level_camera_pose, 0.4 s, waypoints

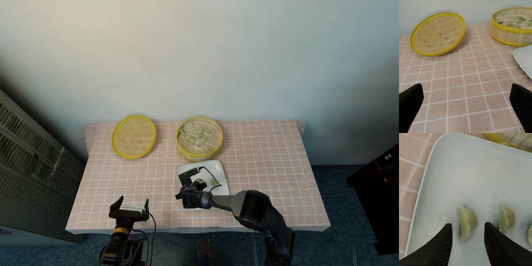R -57 958 343, -2 87 49, 92 -17 34, 35. L -288 866 256, 4 38 93, 99 11 -8, 99. Camera 1005, -2 82 57, 100 2 0
R486740336498587549592483534035 L428717314504538593599511492099

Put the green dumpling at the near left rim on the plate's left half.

R486721325499588548592482535036 L428716314504538593599511492099
